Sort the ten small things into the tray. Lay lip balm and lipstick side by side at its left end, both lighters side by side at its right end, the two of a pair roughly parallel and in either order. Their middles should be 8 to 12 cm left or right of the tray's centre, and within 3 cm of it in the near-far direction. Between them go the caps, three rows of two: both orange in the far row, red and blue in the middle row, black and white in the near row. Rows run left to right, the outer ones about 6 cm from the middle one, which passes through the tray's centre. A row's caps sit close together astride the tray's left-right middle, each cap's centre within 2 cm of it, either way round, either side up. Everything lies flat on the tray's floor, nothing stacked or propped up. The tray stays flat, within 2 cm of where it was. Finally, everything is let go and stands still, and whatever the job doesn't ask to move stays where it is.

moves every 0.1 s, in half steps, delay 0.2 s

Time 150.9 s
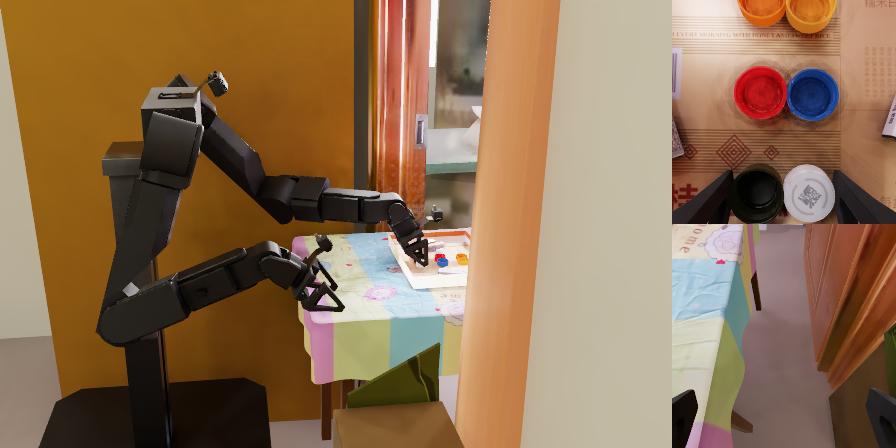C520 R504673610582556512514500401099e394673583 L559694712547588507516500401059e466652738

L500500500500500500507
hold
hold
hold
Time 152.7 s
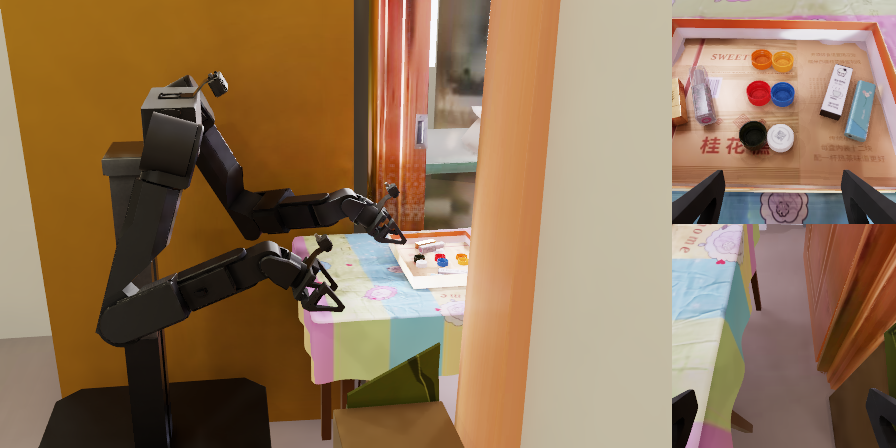C520 R504673610582556512514500401099e394673583 L541673704582555513516500401070e445667741

L473478497502502489500e472514500
L474482499502500489500
L473478497500500489500
L477478496500500489500
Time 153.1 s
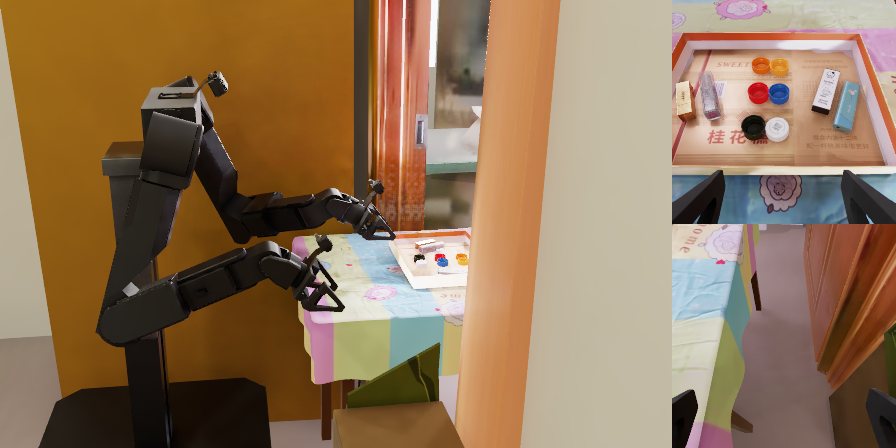C520 R504673610582556512514500401099e394673583 L536670702586549513515500401070e440670741

L481480494501500491500
L481486494502502493500
L483484496502502493500
L482484498502500493500
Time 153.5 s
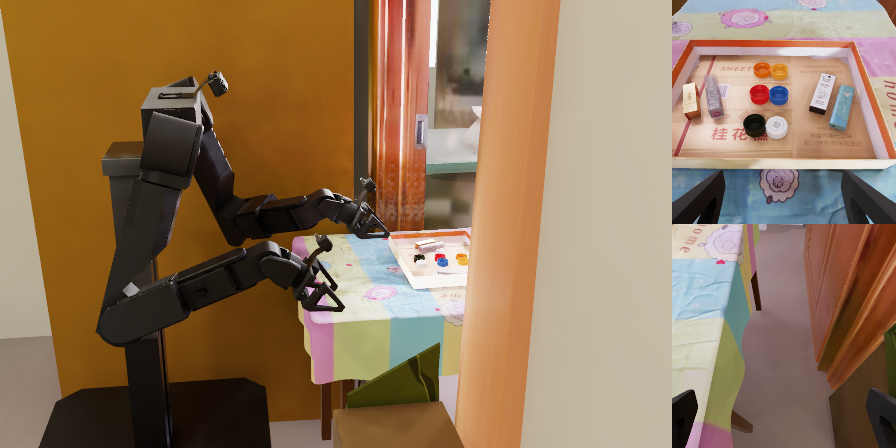C520 R504673610582556512514500401099e394673583 L533669701588546514515500401070e437671740

L485484499502500493500
L489486500502502493500
L494488502
L496490506
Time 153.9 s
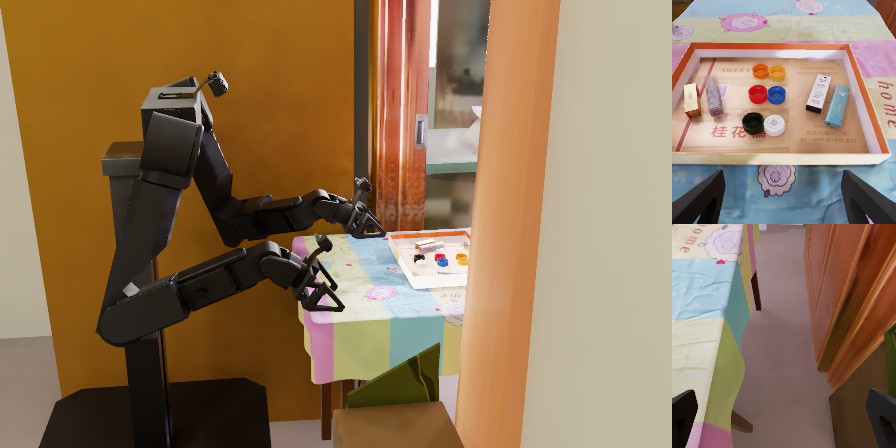C520 R504673610582556512514500401099e394673583 L531668700589543513515499401070e436672740

L496492506
L496492506
L496492506
L496494506
